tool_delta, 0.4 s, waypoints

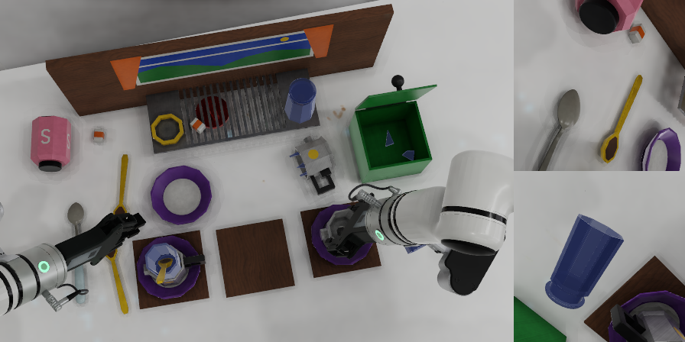R 122 873 182, -23 96 15, -56 0 -83, 49. L -173 875 185, 56 68 48, 51 -74 44, 14. Camera 929, 0 96 29, 100 0 0

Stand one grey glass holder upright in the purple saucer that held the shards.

R502501507500500500513 L500500500500500500499
